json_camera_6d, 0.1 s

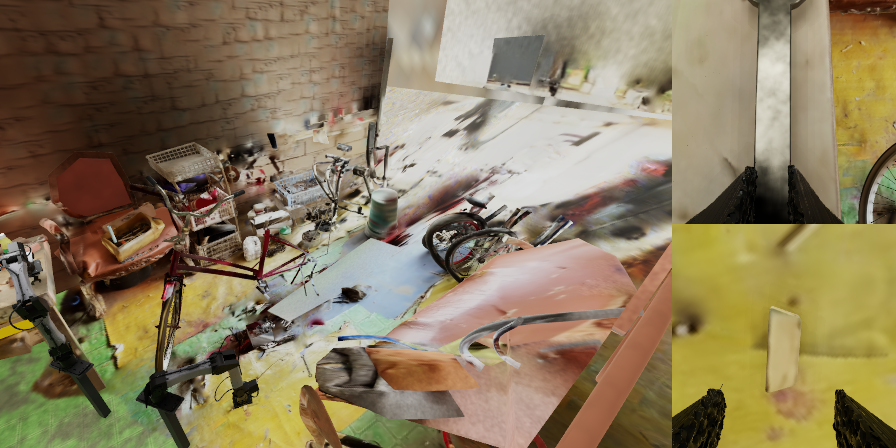R -538 1047 2000, -9 68 72, 94 -17 28, 56. L -1545 257 1757, -34 42 84, 81 -32 49, 18. Camera 1269, 0 -83 -55
{"right": {"position": [-0.538, 1.047, 2.000], "rotation": [-0.319, -0.708, 0.631, 0.944, -0.174, 0.282], "gripper": 0.056}, "left": {"position": [-1.545, 0.257, 1.757], "rotation": [-0.478, -0.847, 0.231, 0.810, -0.324, 0.489], "gripper": 0.018}}

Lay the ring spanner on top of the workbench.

{"right": {"position": [-0.538, 1.047, 2.000], "rotation": [-0.319, -0.707, 0.631, 0.944, -0.175, 0.281], "gripper": 0.055}, "left": {"position": [-1.548, 0.265, 1.766], "rotation": [-0.494, -0.833, 0.249, 0.805, -0.329, 0.494], "gripper": 0.000}}
